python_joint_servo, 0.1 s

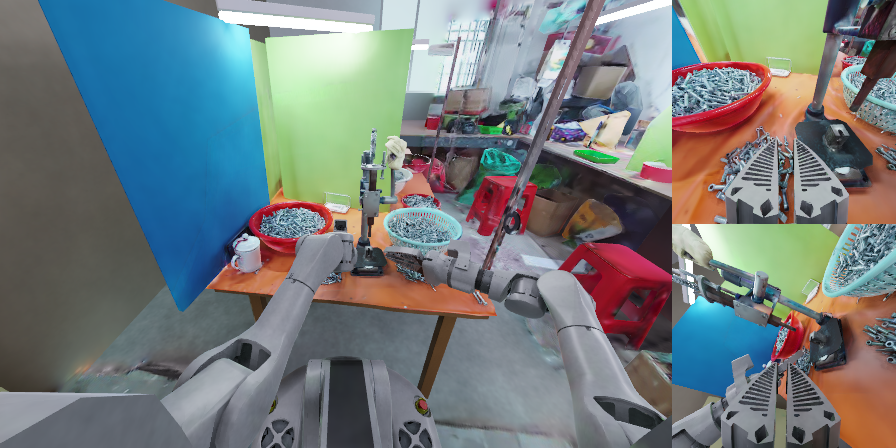R joints -73 -14 20 -84 55 -71 32, 362 -132 145, 62 78 -14, 21 -33 -92, 16. L joints 61 -9 21 -84 -22 53 34, 470 13 59, 78 -3 -62, -4 -100 0, 27. Base. Camera -240 23 594, 87 1 -50, 1 -100 0
right.servo_j([-1.276, -0.253, 0.344, -1.458, 0.966, -1.243, 0.556])
right.gripper.move(0.016)
left.servo_j([1.072, -0.153, 0.368, -1.474, -0.381, 0.933, 0.592])
left.gripper.move(0.027)
base.move(0.000, 0.000, 0.000)

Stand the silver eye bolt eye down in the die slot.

right.gripper.move(0.017)
left.servo_j([1.063, -0.153, 0.369, -1.453, -0.381, 0.924, 0.590])
left.gripper.move(0.028)
